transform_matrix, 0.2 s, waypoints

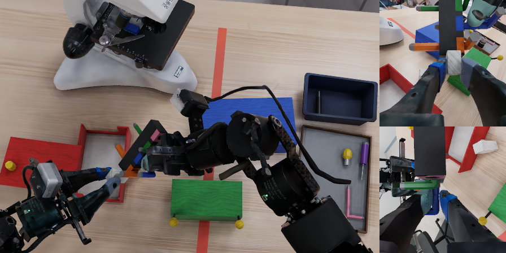R 234 95 174, -8 75 -66, 23 -63 -74, 11. L 215 158 144, 59 -80 -9, -77 -59 24, 14. Camera 37 13 890, 35 3 -94, 9 -100 0
right matrix: 0.968 0.235 -0.084 0.234 0.217 -0.626 0.749 0.095 0.123 -0.744 -0.657 0.174; gripper: 0.011
left matrix: 0.251 -0.770 0.587 0.215 0.070 -0.591 -0.804 0.158 0.965 0.243 -0.095 0.144; gripper: 0.014

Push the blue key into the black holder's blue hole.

right matrix: 0.968 0.235 -0.085 0.234 0.217 -0.626 0.749 0.095 0.123 -0.744 -0.657 0.175; gripper: 0.024
left matrix: 0.248 -0.768 0.590 0.216 0.069 -0.594 -0.802 0.158 0.966 0.240 -0.094 0.144; gripper: 0.000
